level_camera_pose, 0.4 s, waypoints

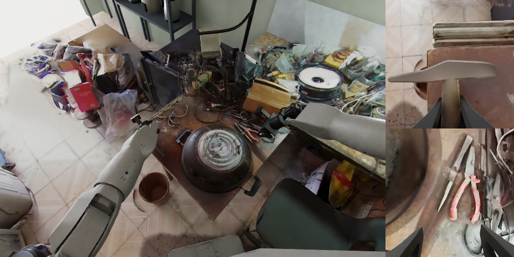R 326 815 490, -35 92 18, 56 5 83, 60. L -259 860 492, -31 88 37, 73 -2 68, 18. Base. Head -12 58. Camera 915, -2 85 53, 100 2 0
R582704373465592518556505583060 L435715373469588537573498568018 B500500500 E500500

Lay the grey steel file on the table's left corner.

R582706373468593520555501583060 L436716374466587535573501569000
